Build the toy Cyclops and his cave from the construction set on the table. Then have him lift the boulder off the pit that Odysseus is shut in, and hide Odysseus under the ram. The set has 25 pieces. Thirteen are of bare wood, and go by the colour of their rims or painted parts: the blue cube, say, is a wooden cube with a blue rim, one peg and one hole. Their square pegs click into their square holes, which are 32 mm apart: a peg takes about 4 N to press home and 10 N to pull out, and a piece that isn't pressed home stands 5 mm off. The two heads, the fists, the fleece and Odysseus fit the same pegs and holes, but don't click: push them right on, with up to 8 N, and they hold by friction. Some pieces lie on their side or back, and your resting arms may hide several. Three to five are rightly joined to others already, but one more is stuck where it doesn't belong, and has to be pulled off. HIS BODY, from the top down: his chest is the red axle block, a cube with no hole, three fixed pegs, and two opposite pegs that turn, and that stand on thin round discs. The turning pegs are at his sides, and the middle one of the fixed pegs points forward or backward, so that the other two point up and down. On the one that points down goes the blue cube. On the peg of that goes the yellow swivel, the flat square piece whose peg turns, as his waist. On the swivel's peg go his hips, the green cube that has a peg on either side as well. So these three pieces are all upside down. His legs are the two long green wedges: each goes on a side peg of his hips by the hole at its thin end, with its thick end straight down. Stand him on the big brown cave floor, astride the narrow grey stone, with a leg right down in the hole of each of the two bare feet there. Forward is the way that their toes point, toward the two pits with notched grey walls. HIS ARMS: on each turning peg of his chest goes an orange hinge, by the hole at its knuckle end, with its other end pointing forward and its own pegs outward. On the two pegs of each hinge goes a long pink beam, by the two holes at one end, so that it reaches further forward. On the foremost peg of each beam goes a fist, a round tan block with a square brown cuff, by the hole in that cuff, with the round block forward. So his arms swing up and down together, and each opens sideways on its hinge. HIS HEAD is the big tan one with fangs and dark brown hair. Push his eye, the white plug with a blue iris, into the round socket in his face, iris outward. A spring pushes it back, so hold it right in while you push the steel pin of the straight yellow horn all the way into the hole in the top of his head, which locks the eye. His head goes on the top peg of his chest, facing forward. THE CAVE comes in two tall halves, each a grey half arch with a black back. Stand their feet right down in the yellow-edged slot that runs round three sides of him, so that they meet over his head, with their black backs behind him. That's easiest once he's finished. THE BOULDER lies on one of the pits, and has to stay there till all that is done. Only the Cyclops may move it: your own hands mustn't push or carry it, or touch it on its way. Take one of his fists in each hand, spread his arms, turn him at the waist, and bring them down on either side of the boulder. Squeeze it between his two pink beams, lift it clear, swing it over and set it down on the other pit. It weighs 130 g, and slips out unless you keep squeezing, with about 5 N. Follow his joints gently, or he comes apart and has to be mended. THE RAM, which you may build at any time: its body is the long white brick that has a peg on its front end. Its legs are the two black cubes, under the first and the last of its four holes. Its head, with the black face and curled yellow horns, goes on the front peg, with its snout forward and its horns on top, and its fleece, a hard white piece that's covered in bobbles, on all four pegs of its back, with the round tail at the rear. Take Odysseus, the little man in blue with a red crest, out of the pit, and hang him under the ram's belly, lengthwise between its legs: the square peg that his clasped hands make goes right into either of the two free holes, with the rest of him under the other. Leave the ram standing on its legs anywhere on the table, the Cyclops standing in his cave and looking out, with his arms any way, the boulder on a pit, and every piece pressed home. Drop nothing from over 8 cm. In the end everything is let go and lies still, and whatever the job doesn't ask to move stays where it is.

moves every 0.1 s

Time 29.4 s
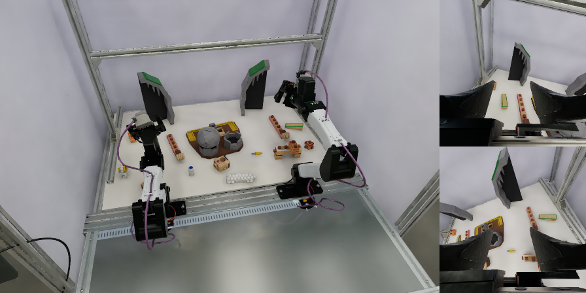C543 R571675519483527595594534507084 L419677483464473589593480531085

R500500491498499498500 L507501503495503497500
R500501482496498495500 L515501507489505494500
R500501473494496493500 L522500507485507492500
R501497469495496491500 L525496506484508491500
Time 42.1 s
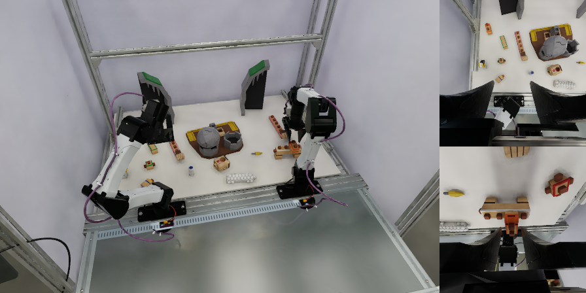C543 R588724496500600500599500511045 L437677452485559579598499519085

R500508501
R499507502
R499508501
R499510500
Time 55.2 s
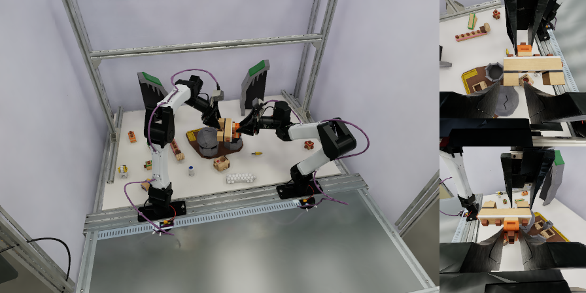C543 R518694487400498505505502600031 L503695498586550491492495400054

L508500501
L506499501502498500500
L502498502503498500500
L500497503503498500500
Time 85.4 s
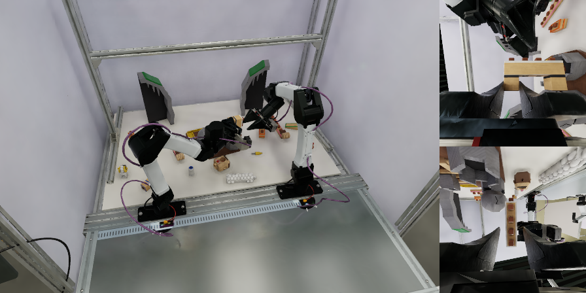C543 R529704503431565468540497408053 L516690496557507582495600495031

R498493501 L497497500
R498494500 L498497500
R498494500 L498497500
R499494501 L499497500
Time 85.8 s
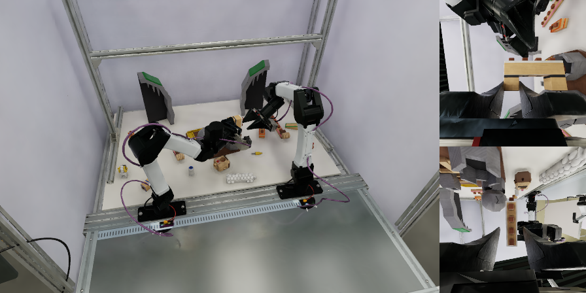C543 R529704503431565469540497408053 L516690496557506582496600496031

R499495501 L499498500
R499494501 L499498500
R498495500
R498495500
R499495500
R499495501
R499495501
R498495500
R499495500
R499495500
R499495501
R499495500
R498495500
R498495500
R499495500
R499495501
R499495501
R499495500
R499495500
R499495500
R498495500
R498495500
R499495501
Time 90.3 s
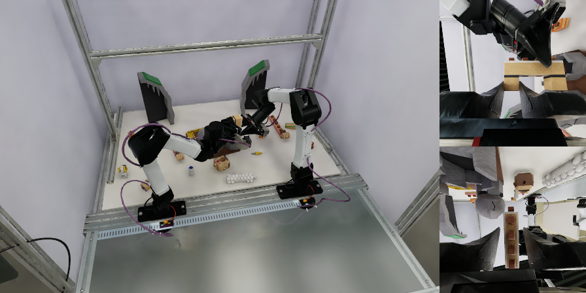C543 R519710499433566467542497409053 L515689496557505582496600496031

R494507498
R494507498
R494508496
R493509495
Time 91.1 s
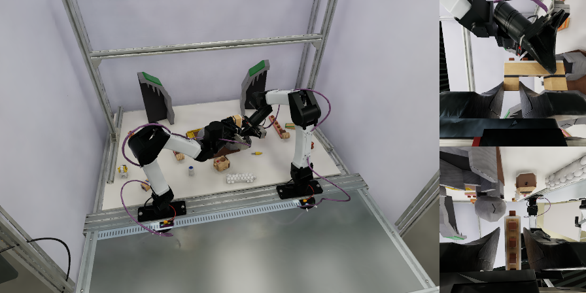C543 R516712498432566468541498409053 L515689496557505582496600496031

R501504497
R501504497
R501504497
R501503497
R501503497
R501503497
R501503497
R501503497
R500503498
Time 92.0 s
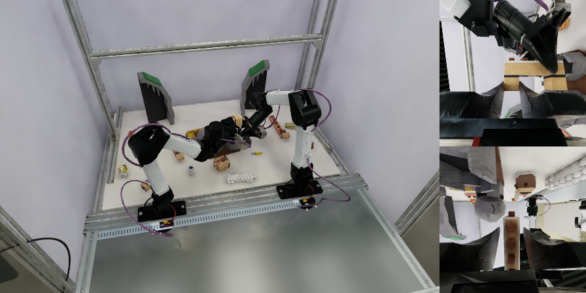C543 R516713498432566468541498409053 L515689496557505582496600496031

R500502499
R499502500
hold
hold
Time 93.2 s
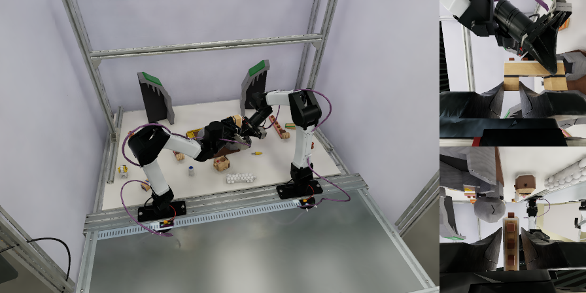C543 R516713497433567468541499409036 L515689496557505582496600496031

R500500500500499500460
R500500500501499500469
R500500500501499500469
R500500500501499500469
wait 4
L500500500500500500516
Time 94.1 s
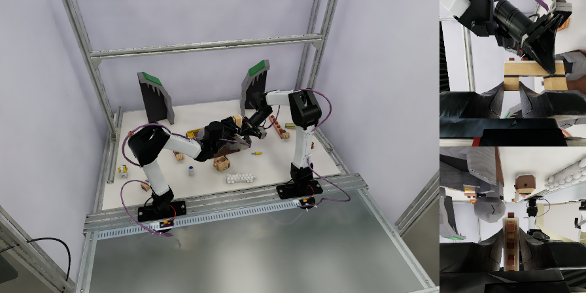C543 R516713497433567468541499409031 L515689496557505582496600496031

L500500500500500500516
L500500500500500500516
hold
R499498500 L500503500
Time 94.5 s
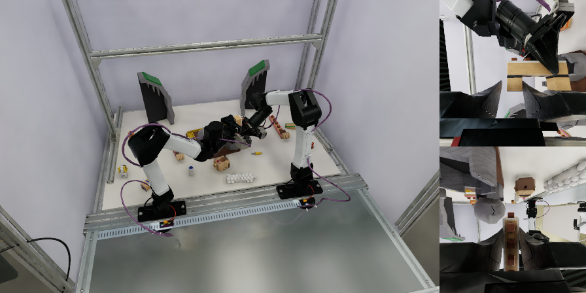C543 R516714497434568469542499409031 L515688496557504582497600497046

R499498500 L500503500
R499497500 L500503500
R499497500 L500503500
R499497500 L500503500
R499498500 L500503500
R499498500 L500503500
R499497501 L500503500
R499498501 L500503500
R499498500 L500503500
R499498500 L500503500
R499498501 L500503500
R499498501 L500502500
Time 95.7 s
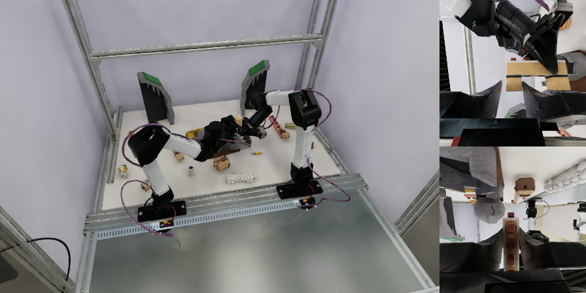C543 R516714497434568469542499409031 L515689496557505582497600497046

R499497501
R499498501
R499498501
R499498501 L494500491
R499498501 L488500482
R499498501 L481501476498498499500
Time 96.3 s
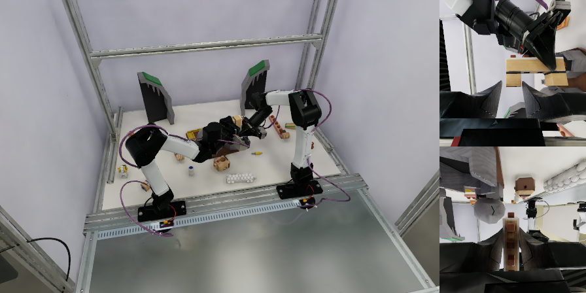C543 R516714497434568469542499409031 L513689493557505582497600497046

R499498501 L478502475496497499500
R499498501 L473508482492493497487
R499498501 L468514488488489496487
R499498501 L463521494484485495490
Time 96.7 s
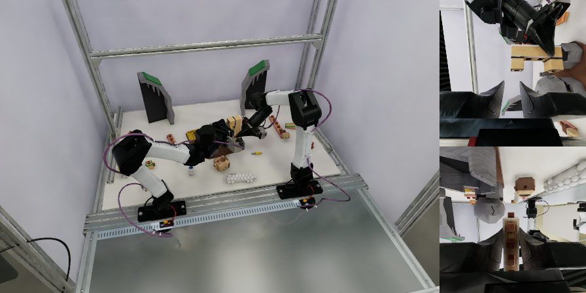C543 R516714497434568469542499409031 L505686487552505585501600493034

R499498501 L460526497481483494500
R499498501 L457529498479481494500
R499498501 L456530498478480493500
L455530498477479493500
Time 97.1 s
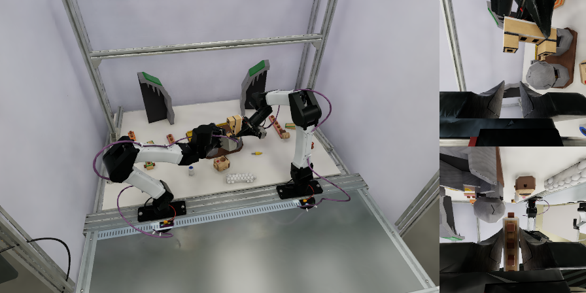C543 R516713497433567469542500409031 L495690486541515590509598480034

L454527499477478492500
L452522500478478491500
L452519499479478490500
L452519497479478491500
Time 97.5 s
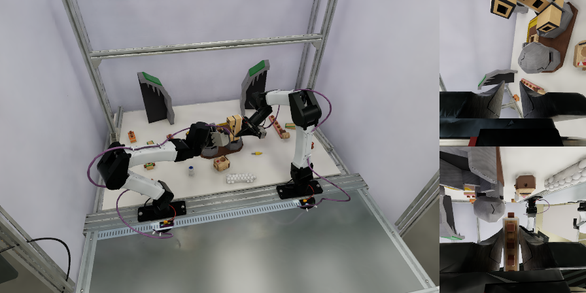C543 R516713497433567468542500409031 L479696485523532592523590463034

L454520496479478491500
L455520495479478491500
L455520494479479491500
L456520493479480490500
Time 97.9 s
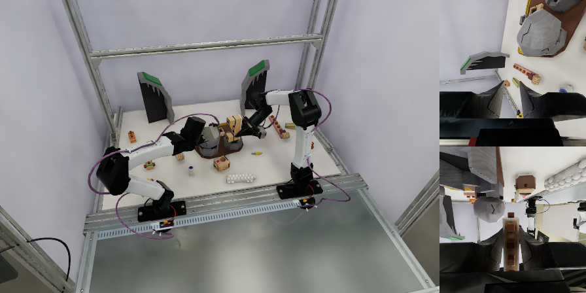C543 R516713497433567468542499409031 L465700485505546588538581455034

L458519492479480490500
L460519491479481490500
L462519491479482489500
L463520491479482489500
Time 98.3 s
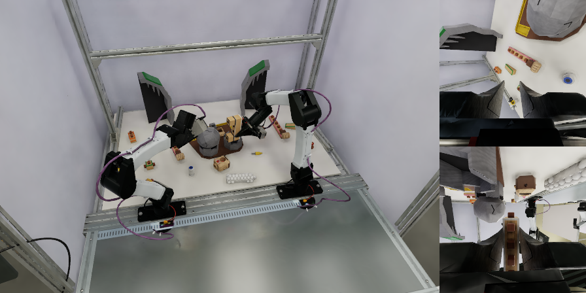C543 R516713497433567468542499409031 L450704484492561579555569453034

L464521491478482489500
L465520491479483489500
L466518491479483489500
L466518490479483488500
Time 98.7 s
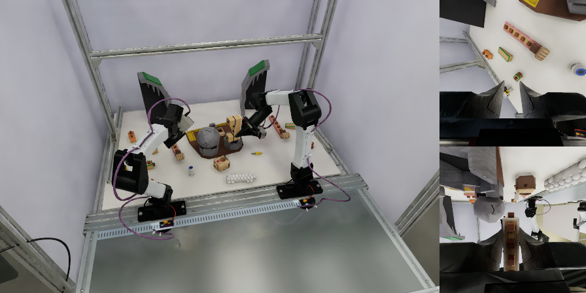C543 R516713497433567468542499409031 L436709482482575564570555455034

L467517491480483488500
L467517491480483488500
L468516491480483488500
L468515491480483487500
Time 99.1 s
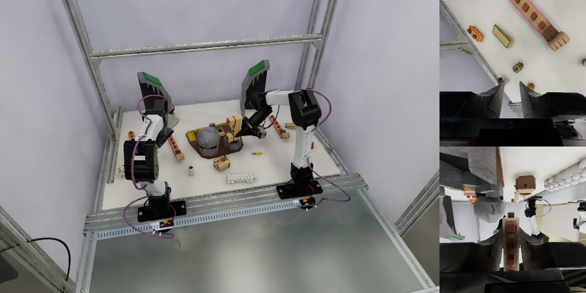C543 R516713497433567468542499409031 L423713480478587545583541462034

L468515491481483487500
L467515490481483487500
L468515489481483488500
L468514489480484488500
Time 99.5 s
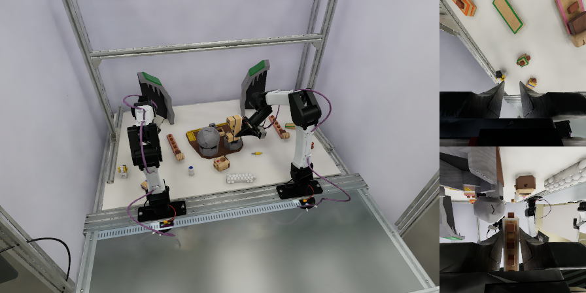C543 R516713497433567468542499409031 L410717479479594525593527475034

L468514489480483488500
L468513488480483487500
L468514487480482487500
L469513486480482487500
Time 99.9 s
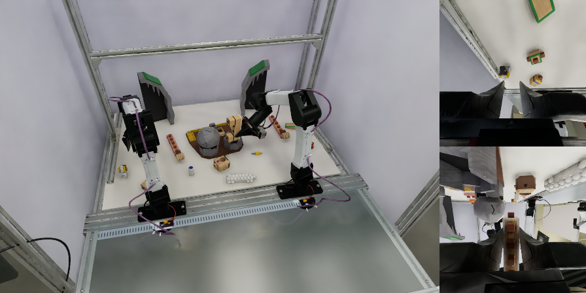C543 R516713497433567468542499409031 L399720478484598508598517487034

L471513485481482487500
L483509485485486489500
L488510484486487490500
L493510485487489490500
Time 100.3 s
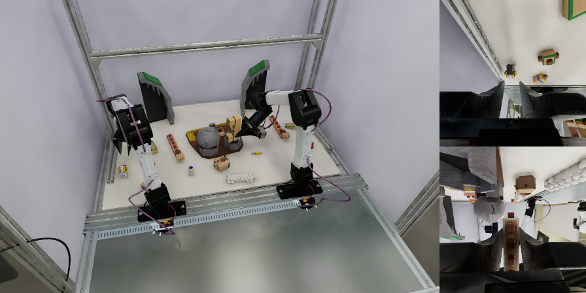C543 R516713497433567468542499409031 L389723476490599494600510499034

L491510487488489491500
L494510488489491492500
L498510487491492493500
L501509488492494494500
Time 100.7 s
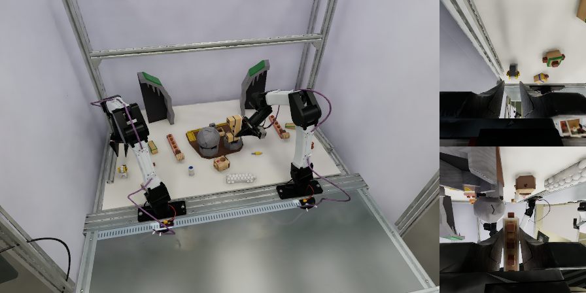C543 R516713497433567468542499409031 L385726475495599487600505506034

L501509489493494495500
L500510489493494495500
L499511490493494495500
L498511490493494495500
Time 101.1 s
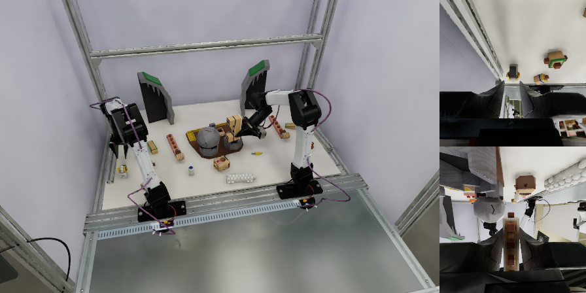C543 R516713497433567468542499409031 L384728474497599484600504508034

L499510491494495495500
L500507492495496496500
L501504493495496497500
L502503493496497497500
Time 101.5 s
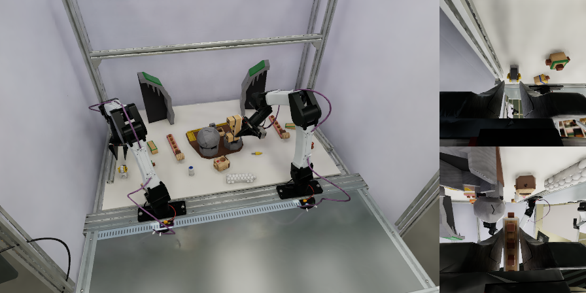C543 R516713497433567468542499409031 L383730474498598483600503509034

L502503493496497497500
L502503493496497497500
L502503493496497497500
L502503493496497497500
L502503493496497497500
L502503493496497497500
L502503493496497497500
L502501494496498497500
L502500497498499498500
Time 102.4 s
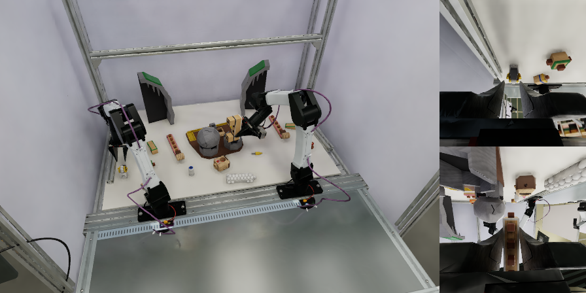C543 R516713497433567468542499409031 L383731472501598480599502512034

L502498499
L502498499
L502498499
L502498499
L502498500
L502498500
L502498500
L501498500
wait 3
L502505500
L502511499500500499500
L503516498
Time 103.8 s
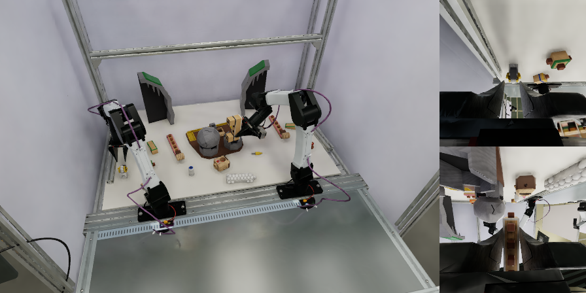C543 R516713497433567468542499409031 L384732472502598479599501512034

L503522498499501499500
L502519499
L501519501
L500519501
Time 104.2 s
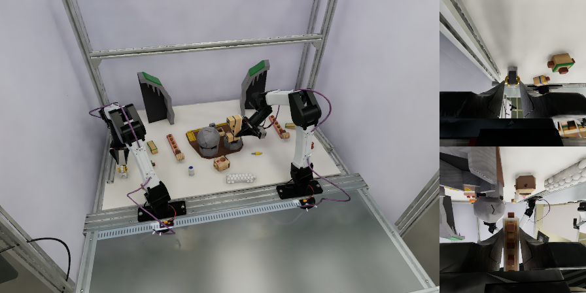C543 R516713497433567468542499409031 L384735471502597478599500512034

L501519500
L501516500
L500515501
L500515500
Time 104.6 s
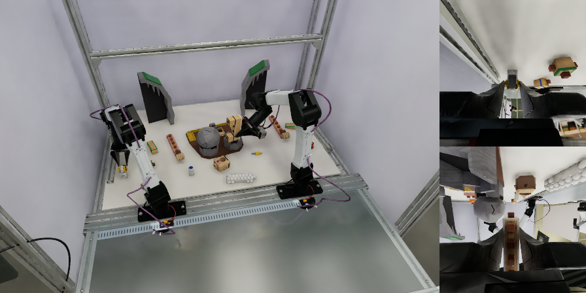C543 R516713497433567468542499409031 L384738471502598478599500512034

L501517500
L501518499
L501515499
L500512500
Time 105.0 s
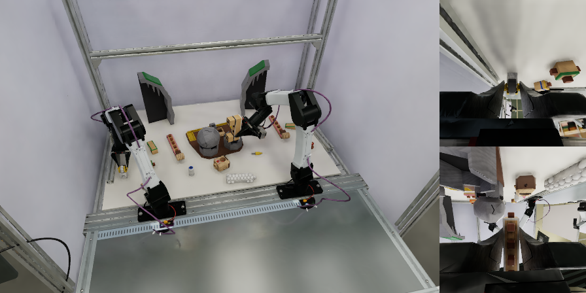C543 R516713497433567468542499409031 L384741471502598478599500512034

L500509500
L501508500
L501508499
L501508499
L501508499
L501508499
L501508499
L501508499
L501508499
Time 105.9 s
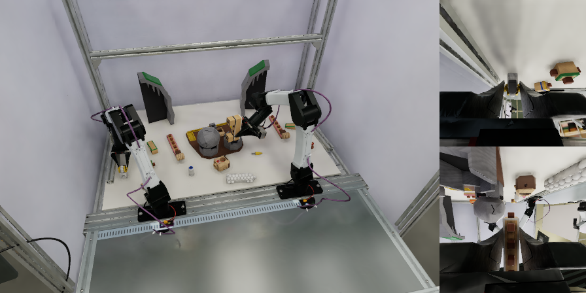C543 R516713497433567468542499409031 L384741471502598478599501512034

L501508499
L501507499
L501504499
hold
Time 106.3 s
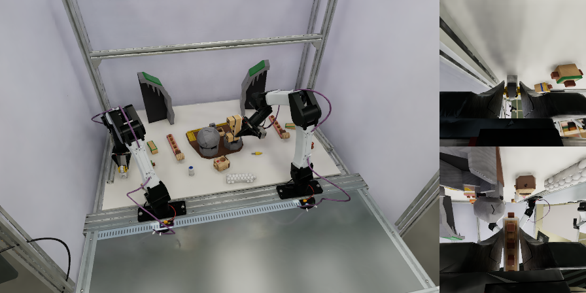C543 R516713497433567468542499409031 L385743470502597478599500512034

hold
hold
hold
L500499500500501500467
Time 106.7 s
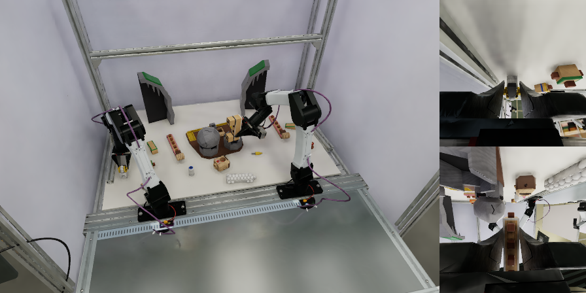C543 R516713497433567468542499409031 L384743470502597478599500512028

L500499500500500500467
L500499500500500500478
L500499500500500500482
L500499500500500500482
L500499500500500500482
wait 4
L501490500501500499490
L501480501502500499490
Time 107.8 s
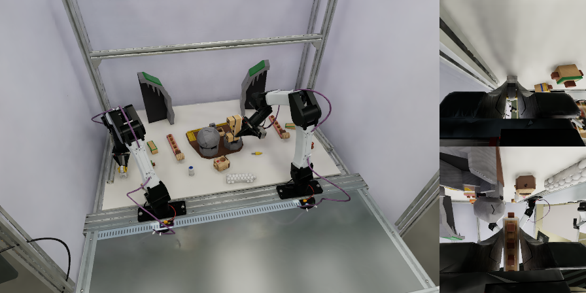C543 R516713497433567468542499409031 L385743470503597478599500512019

L503475502506499498490
L504472504511498497490
L507474506517497497490
L510476507522496496490
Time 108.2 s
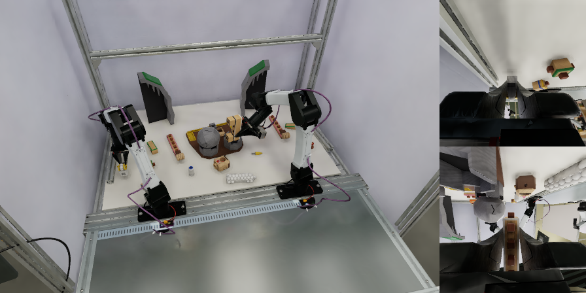C543 R516713497433567468542499409031 L386738471506599486599497515019

L513483509525497495490
L513488513528497494490
L511490519530498495490
L510489522532499496490
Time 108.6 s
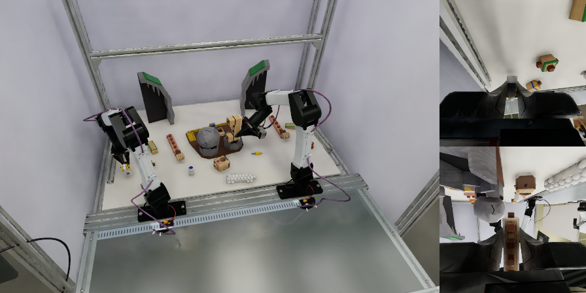C543 R516713497433567468542499409031 L390736470512599507597487518019

L509486524534500498490
L508483525535501499490
L507481527535502499490
L505480529536503500490
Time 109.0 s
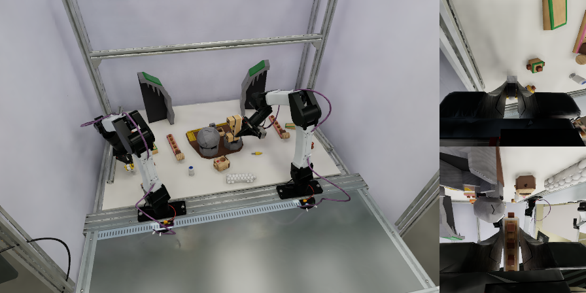C543 R516713497433567468542499409031 L394733473514593532597479516019

L503483532536505501490
L501486534536505502490
L495489540536507503490
L491490544536507504490
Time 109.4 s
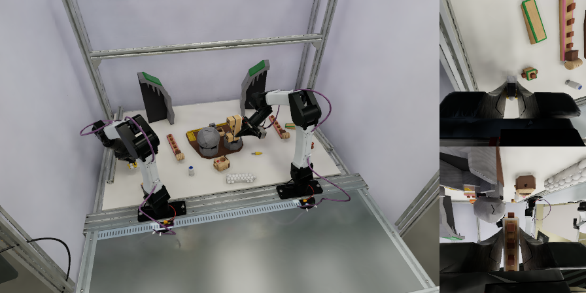C543 R516713497433567468542499409031 L395733478516582555596475509019

L488490546536509505490
L488489545537509506490
L490488542536511506490
L492488538535512507490
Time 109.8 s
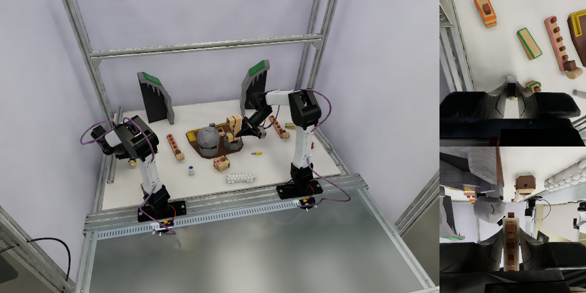C543 R516713497433567468542499409031 L394735486517567572597476499019

L495485533535513507490
L497483529535513508490
L501482523533514508490
L503482519531515509490
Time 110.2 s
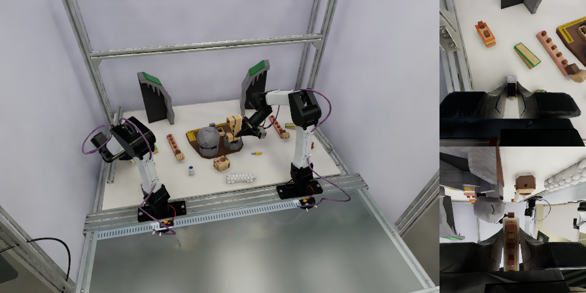C543 R516713497433567468542499409031 L393735492522545587597482484019

L505485515527514509490
L506488512524513508490
L504488510519510507490
L502490508515508506490
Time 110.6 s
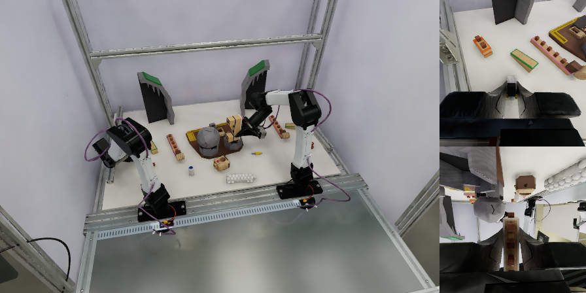C543 R516713497433567468542499409031 L395736494528532591596489475019

L501492506511506505490
L502496504509505503490
L502499503507504502490
L502500502507504502490
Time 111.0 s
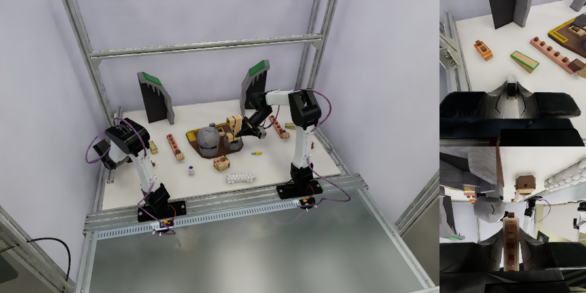C543 R516713497433567468542499409031 L395736495529527592596494471019

L503500502505503501490
L503500501504503500490
L503499501503502500490
L503499500
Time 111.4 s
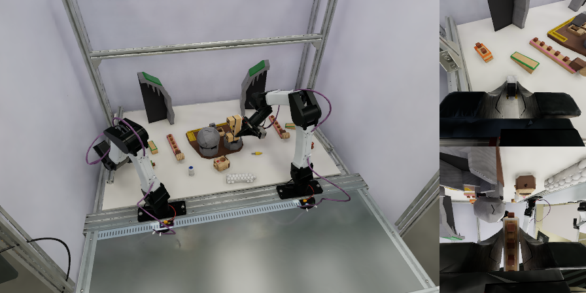C543 R516713497433567468542499409031 L395736496530525592595497470019

L502499500
L502499500
L503499500
L503499500
L502499500
L502499500
L502499500
L502499500
L502499500
